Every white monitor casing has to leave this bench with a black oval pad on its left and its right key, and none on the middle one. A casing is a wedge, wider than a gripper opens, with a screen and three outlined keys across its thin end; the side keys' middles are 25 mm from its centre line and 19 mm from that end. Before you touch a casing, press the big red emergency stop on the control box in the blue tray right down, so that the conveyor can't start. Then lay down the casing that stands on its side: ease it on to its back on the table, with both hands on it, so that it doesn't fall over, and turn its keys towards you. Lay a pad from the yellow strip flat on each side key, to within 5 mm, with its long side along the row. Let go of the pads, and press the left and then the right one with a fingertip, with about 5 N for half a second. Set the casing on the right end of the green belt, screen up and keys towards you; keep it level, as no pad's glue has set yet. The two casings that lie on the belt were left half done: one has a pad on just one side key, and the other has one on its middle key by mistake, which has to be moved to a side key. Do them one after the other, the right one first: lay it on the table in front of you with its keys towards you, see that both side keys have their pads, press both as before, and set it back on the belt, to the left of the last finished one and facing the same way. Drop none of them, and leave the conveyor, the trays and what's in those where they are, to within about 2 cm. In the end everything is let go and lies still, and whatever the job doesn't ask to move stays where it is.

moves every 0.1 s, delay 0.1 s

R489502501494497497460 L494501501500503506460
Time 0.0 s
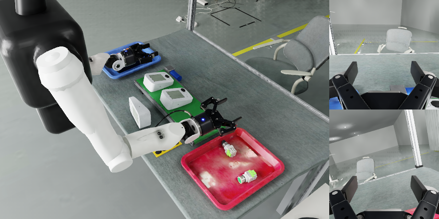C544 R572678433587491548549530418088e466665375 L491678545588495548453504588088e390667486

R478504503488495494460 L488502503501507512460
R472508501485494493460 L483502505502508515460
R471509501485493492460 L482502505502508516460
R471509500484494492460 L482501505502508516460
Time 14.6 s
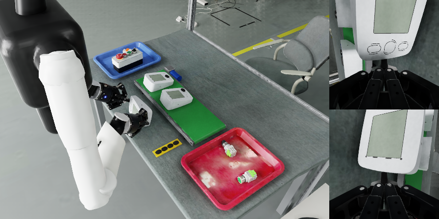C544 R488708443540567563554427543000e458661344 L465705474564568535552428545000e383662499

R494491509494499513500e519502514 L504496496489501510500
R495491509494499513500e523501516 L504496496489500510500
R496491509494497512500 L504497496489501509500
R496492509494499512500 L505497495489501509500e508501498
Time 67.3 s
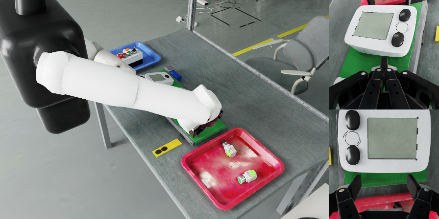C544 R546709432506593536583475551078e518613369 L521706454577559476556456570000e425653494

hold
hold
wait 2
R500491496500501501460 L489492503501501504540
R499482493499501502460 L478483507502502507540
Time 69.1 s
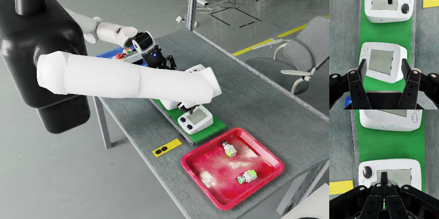C544 R530698447498596527588489547000e519607379 L509683477546586477577474558061e426637516

R484497522498500502500 L497510530503501508500
R485497520 L498517524504501507500
R488497518499500501500 L498518516503502506500e509487503
R490498513 L499514512502502505500e510485503
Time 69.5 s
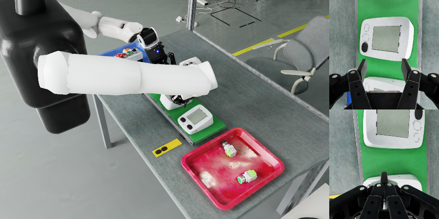C544 R524697455496597524588492546000e518607387 L507689488535591480581481555061e427632519

R492498511500500501500 L501510512502501503500
R494498509 L501510507501501503500
R496499507500501500500 L500510503
R496499506 L501507501501500501500e508489501
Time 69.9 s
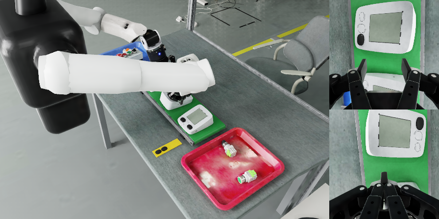C544 R521696459495597523589494546000e517608390 L506694492530594481583484554061e430629519

R496499505499500501500 L500506502501500502500e508487502
R496499505 L502503506
R497499505 L501505502501501501500
R497499504 L500506501
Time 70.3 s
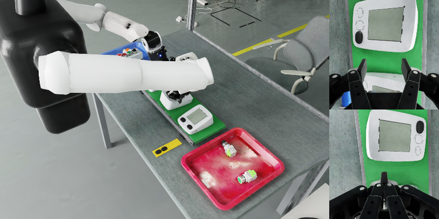C544 R520696460494597522589495546000e517608392 L506696493528594482583486554061e432626519

R498499503 L501504500e507491499
R499499502 L500503500e506491500
R500499502 L502498503
L501499501
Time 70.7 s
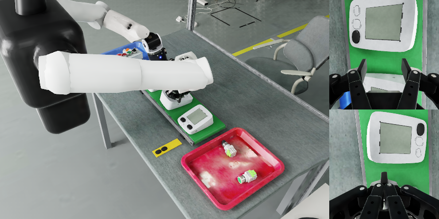C544 R519696461494597522589495546000e516608392 L506698493527595482584486553061e433625519

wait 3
R499504501504500494500 L501504500
R499509501508500488500 L501509500
R497514496509500487500 L500512498
R498515495509500486500 L499513497e507499494
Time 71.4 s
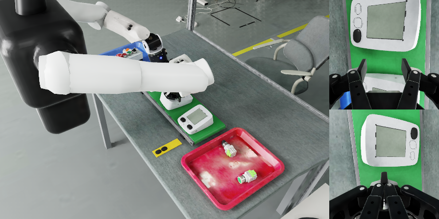C544 R520697463507595531587480544000e516610391 L506700494528594482583485553061e434625518

R497516496509500486500 L500513497e508497494
R495516497509500486500 L502510499
R494516497508500487500 L502511497
R493516497508500487500 L501512497
